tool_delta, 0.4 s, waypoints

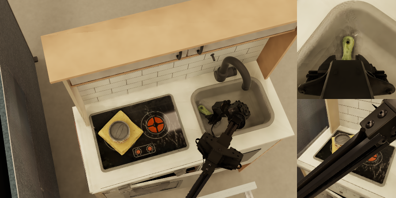R 209 1149 399, -41 87 28, 60 3 80, 35. Camera 1123, 0 93 36, 100 0 0

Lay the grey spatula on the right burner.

R503502500499501500501
